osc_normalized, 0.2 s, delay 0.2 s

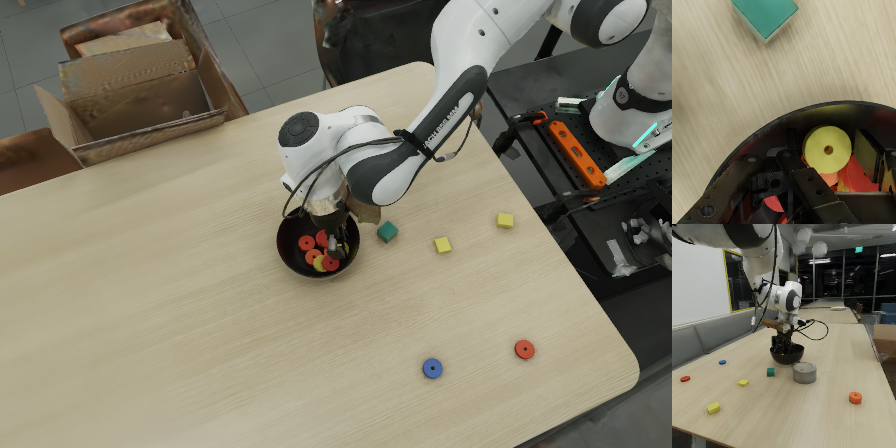R 709 102 34, -17 18 -97, 30 95 12, 44. Camera 838 505 958, -12 -44 -89, -96 29 -1

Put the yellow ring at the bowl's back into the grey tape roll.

[0.000, 0.000, 0.000, 0.000, 0.000, 0.000, -0.03]
